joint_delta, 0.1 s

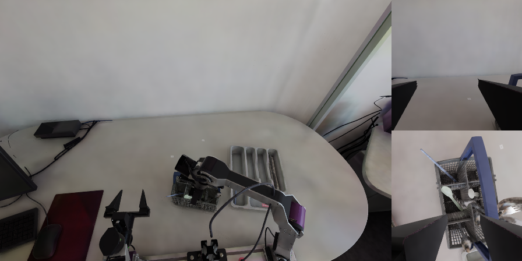R joints 58 104 103 -74 9 -10, 240 16 228, 27 10 -96, 88 -42 21, 44. L joints 4 0 2 -1 8 0, 236 284 224, 100 -6 3, -6 -100 -2, 87. Camera -56 38 906, 66 -4 -75, -8 -100 -2

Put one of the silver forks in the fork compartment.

R503509498517490485501
